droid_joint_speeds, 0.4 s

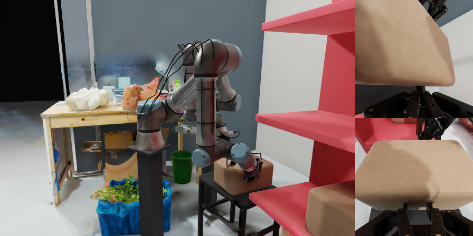R joints 179 -49 144 -24 58 -56, -272 -85 26, -53 29 -80, 49 87 -1, 43. L joints 265 -39 127 -172 -40 11, -452 22 33, 0 -77 -64, -33 -61 72, 0. Camera -785 1114 557, 59 -78 -21, -79 -61 0

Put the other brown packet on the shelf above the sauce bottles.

[0.06, -0.12, -0.01, 0.10, 0.02, 0.07, 0.52, -0.01, -0.08, 0.01, 0.09, 0.00, -0.02, 1.00]
